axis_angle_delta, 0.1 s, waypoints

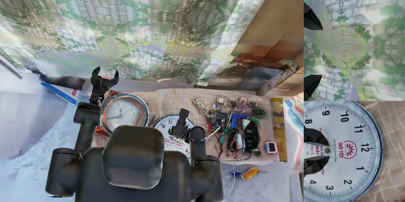R 247 -181 51, 0 0 -100, -28 -96 0, 23. L 587 220 223, 96 -16 -23, -16 -99 1, 94. Camera 2 -45 1420, 32 1 -95, 6 -100 1

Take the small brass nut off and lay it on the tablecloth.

right position: -0.2 0.2 -0.8; rotation: -0.65 0.13 0.75 0.3
